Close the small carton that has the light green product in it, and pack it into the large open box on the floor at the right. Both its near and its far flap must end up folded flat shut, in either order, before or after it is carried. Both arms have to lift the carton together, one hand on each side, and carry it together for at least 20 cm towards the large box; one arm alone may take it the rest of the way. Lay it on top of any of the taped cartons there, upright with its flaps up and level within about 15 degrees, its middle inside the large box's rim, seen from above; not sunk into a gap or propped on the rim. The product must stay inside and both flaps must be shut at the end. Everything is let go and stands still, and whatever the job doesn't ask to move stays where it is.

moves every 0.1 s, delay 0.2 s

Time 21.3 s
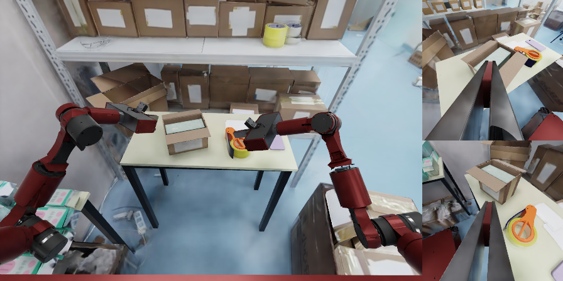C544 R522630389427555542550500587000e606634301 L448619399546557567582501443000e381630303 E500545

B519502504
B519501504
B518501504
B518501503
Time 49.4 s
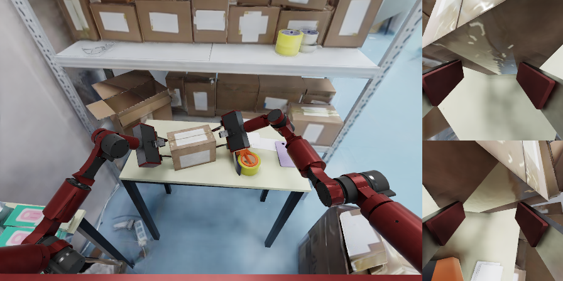C545 R503659412428564527476441577068e579612318 L453660397547572551527543414069e393640293 E500545

R498499499
R498500499
R498499499
R498499499
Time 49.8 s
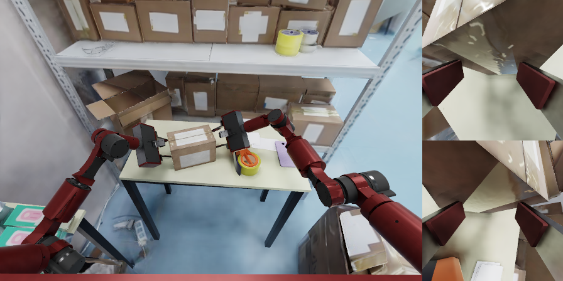C545 R503659412428564527476441577068e579612317 L453660397547572551527543414069e393640293 E500545

R498499498
R498496498 L502496500
R498492498 L502492500
R498488498 L502489499
R499486499 L503485500
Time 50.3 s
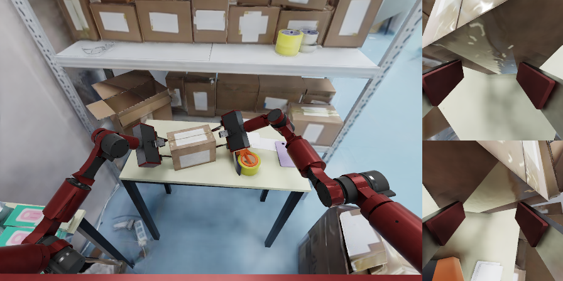C545 R502658411428564526476441577069e580612318 L453660396546573550527543414069e393640294 E500545

R499484499 L503482500
R498482499 L502481500
R498481499 L503481500
R499481499 L503481500
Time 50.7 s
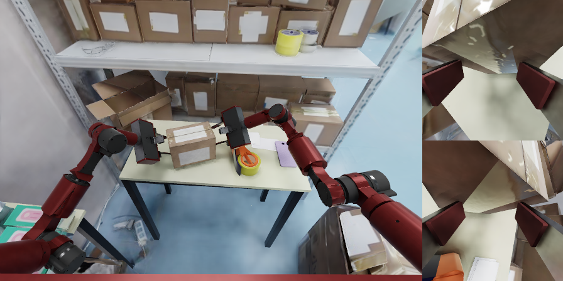C545 R502652411428564526476441577069e580612318 L453653396546573550527543414069e393638296 E500545

R499483499 L502482500
R499484499 L502483500
R498487499e493497500 L503486500
R498490499e492497499 L503489500
